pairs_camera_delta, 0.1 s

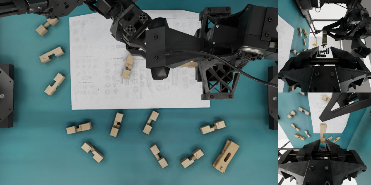R 131 -61 462, 1 4 100, -2 -100 4, 19. L 42 -68 467, 71 71 -2, 0 -3 -100, 47. Camera 698, 0 -2 -100

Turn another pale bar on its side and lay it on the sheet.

R: position x=-10 y=-3 z=+0 rotation rx=+0.0 ry=-0.1 rz=-0.1 grip=-19 | L: position x=+0 y=+0 z=+0 rotation rx=+0.0 ry=+0.1 rz=+0.0 grip=+1
